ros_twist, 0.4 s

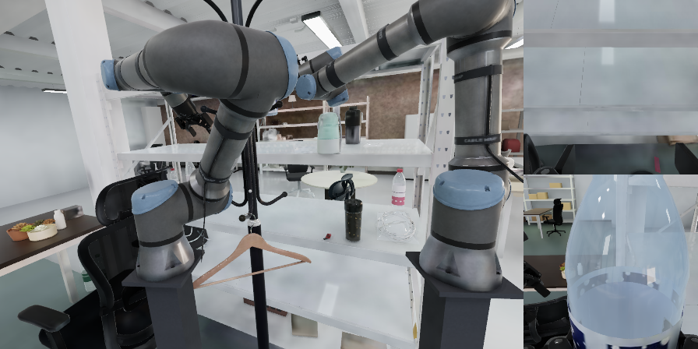R 482 116 699, 32 90 -30, 94 -34 1, 70. L 390 369 550, 59 -23 -78, -34 -94 2, 87. Camera -565 -1 588, 97 14 -21, 13 -99 -7

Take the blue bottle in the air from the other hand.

right_twist: {linear: {x: -0.001, y: 0.025, z: -0.054}, angular: {x: 0.00, y: 0.00, z: 0.08}}
right_gripper: {position: 0.030}
left_twist: {linear: {x: 0.004, y: -0.014, z: -0.012}, angular: {x: -0.01, y: -0.06, z: -0.09}}
left_gripper: {position: 0.087}
